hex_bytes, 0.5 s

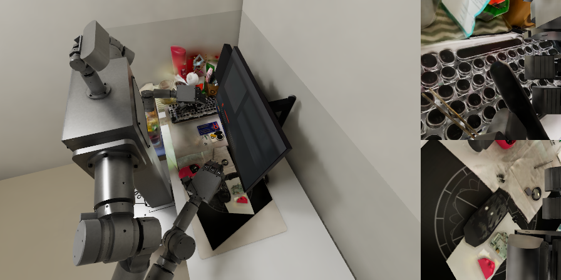R -18 833 363, -1 96 28, -86 14 -50, 61, tips -61 -57 143, -75 -127 142, -51 -144 139, -6 -90 63. L -89 895 868, 5 99 16, 90 -11 42, 17, tips -57 93 117, -58 118 115, -30 131 118, -11 105 32. Camera 973, 0 82 57, 100 0 0

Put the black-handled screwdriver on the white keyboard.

8008008008008008008098008008008008008008008008008008008008AF8D886D81F820727E01800800800800800800800800800800800800
